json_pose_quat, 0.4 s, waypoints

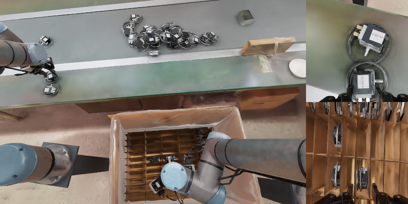R 24 16 -95, 1 0 -100, -97 -23 -1, 36. L 432 699 29, 0 -3 -100, -45 89 -3, 39. Camera 50 52 737, 35 10 -93, 12 -99 -6
{"right": {"position": [0.024, 0.016, -0.095], "rotation": [0.001, -0.784, 0.621, -0.003], "gripper": 0.036}, "left": {"position": [0.432, 0.699, 0.029], "rotation": [0.002, 0.231, -0.973, 0.014], "gripper": 0.039}}

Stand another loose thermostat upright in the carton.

{"right": {"position": [0.023, 0.015, 0.037], "rotation": [-0.001, -0.784, 0.621, -0.001], "gripper": 0.052}, "left": {"position": [0.432, 0.698, 0.046], "gripper": 0.000}}
